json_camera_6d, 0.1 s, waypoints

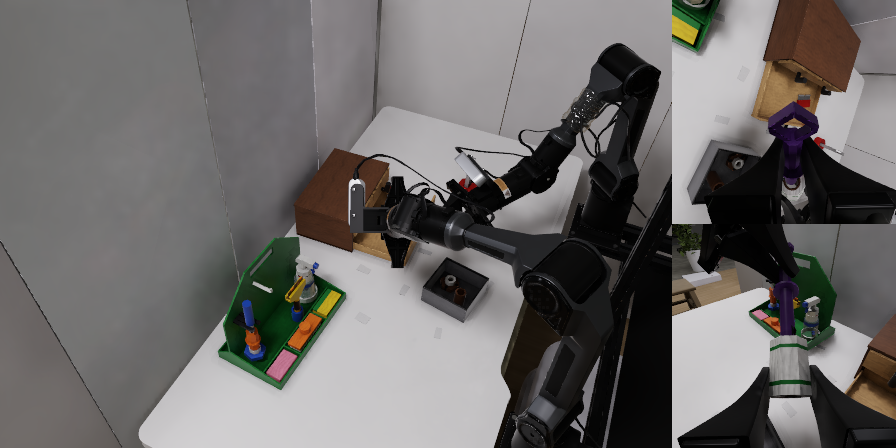R 210 1 1207, -88 47 -4, -38 -66 65, 31. L 103 0 1141, -7 5 100, 1 -100 5, 13. Camera 1046, 0 -70 -71
{"right": {"position": [0.210, 0.001, 1.207], "rotation": [-0.277, -0.585, -0.762, -0.381, -0.662, 0.646], "gripper": 0.031}, "left": {"position": [0.103, 0.000, 1.141], "rotation": [-0.997, -0.013, -0.071, 0.009, -0.999, 0.050], "gripper": 0.013}}

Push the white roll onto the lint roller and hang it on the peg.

{"right": {"position": [0.195, 0.001, 1.199], "rotation": [-0.286, -0.583, -0.761, -0.377, -0.662, 0.648], "gripper": 0.020}, "left": {"position": [0.104, 0.000, 1.141], "rotation": [-0.997, -0.008, -0.077, 0.004, -0.999, 0.050], "gripper": 0.000}}
